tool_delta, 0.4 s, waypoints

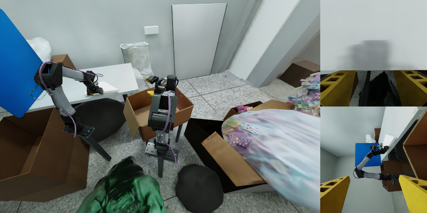R -80 464 616, -88 9 46, 8 100 -4, 93. L -587 690 790, -9 95 31, 97 2 22, 71. Camera 715, 0 74 68, 100 -1 0

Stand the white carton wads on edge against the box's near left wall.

R500500500500500500501 L508505503498503501499
